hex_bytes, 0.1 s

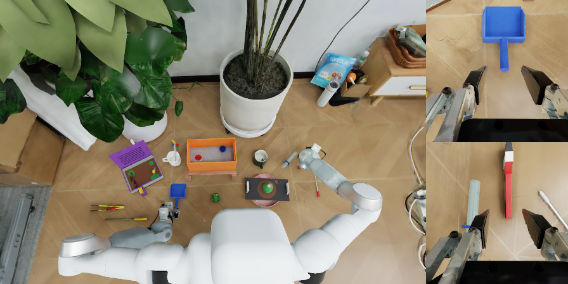R 541 1393 501, 25 92 30, 78 0 -63, 46. L -258 1391 214, 0 87 50, 100 0 -1, 47. Camera 1506, -2 91 41, 100 2 0

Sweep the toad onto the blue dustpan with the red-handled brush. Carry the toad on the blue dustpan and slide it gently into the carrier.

80C81881B7FC80080A89D800804800800800800840
